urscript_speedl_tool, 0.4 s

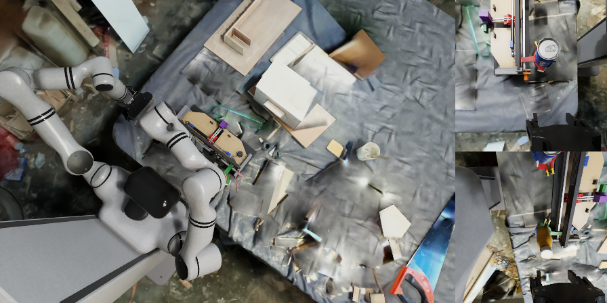R -45 1026 118, 40 86 -32, 63 0 78, 59. L -343 1114 351, 1 100 0, -62 0 -78, 63. Camera 1321, 0 98 17, 100 0 0

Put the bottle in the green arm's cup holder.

halt
